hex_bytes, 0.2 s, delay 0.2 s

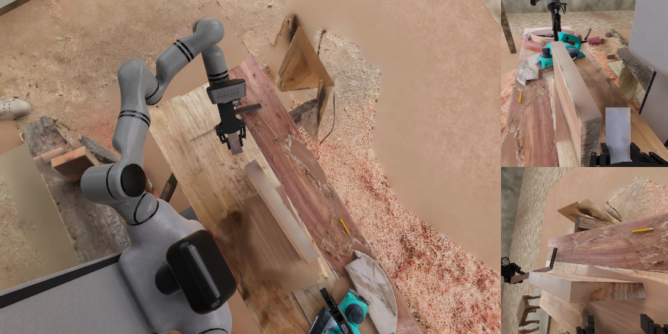R 218 1025 -245, -35 61 72, 42 78 -46, 64. L -49 1023 199, 19 61 -77, -97 -1 -25, 32. Camera 1247, 0 99 12, 100 0 0

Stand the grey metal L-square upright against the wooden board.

80080080080080080000083A7A47ED8688587C4FFF
